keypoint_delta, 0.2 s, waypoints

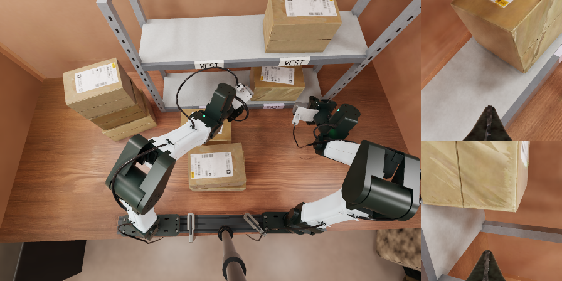R 362 669 397, -4 32 95, 5 -95 32, 0. L 70 646 393, 44 55 71, 64 36 -68, 0. Camera 786, -4 94 33, 100 4 0

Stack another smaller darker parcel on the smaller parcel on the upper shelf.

R462486447517519491527521493 L441448460487511499487510498
